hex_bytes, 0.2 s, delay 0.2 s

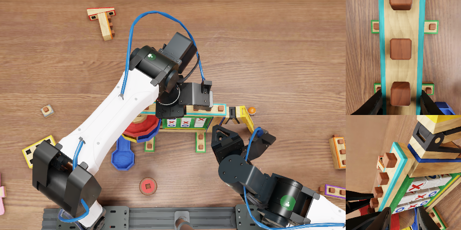R 123 700 180, -30 51 81, 34 85 -41, 25. L 24 712 248, 25 97 -1, -1 -1 -100, 31. Camera 910, 2 95 31, 100 -2 0

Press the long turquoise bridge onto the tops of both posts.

800800800800800800BA48008077FF806806802FFF
